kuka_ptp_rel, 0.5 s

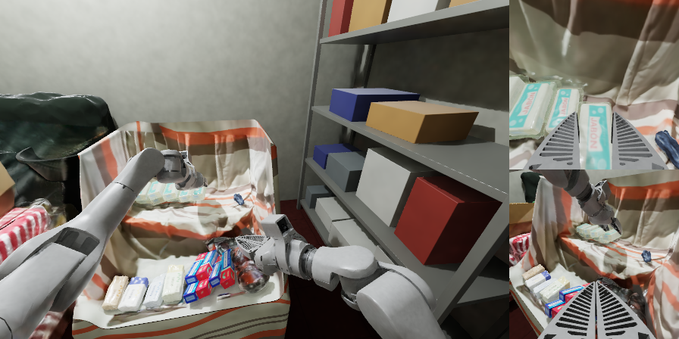R joints -59 -17 -20 -144 4 -63 23, 478 72 103, 62 66 -42, 73 -69 0, 0. L joints 5 29 24 -76 -72 54 40, 806 277 90, 75 3 -66, 13 -98 11, 59. Base. Camera 37 27 566, 89 0 -46, 0 -100 0

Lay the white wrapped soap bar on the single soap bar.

L: PTP_REL {A1 -11.57, A2 1.52, A3 14.50, A4 18.79, A5 4.52, A6 -11.21, A7 -12.27}
L: GRIP(53.0)
SET_base({forward 0.1, left 0.0, turn_left -0.05})
